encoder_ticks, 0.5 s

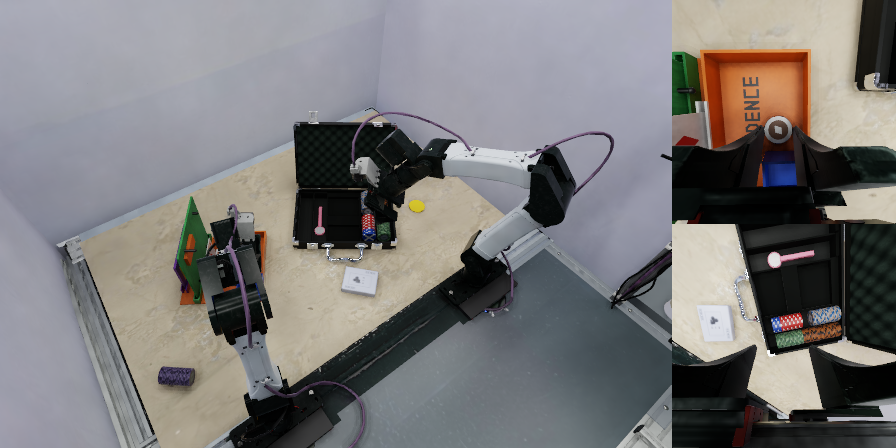R joints 22 72 54 -39 -10 -21, 267 -183 140, 43 35 -83, 70 -71 7, 85. L joints -15 103 51 4 13 14, 389 171 23, 56 -38 -74, -56 -83 1, 42. Camera -248 336 980, 50 -36 -78, -58 -82 1
2298,2862,2657,1603,1939,1804,85,1875,3225,2628,2089,2196,2207,42

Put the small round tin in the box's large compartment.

2298,2862,2657,1603,1939,1804,85,1882,3230,2634,2099,2191,2206,30
